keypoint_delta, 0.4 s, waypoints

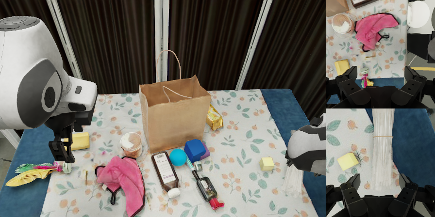R 436 713 363, 2 99 10, 90 2 -43, 71. L -224 529 334, 0 100 -3, 1 -3 -100, 85. Camera 818, 0 76 65, 100 0 0

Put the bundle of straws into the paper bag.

R507520509505501493498499500
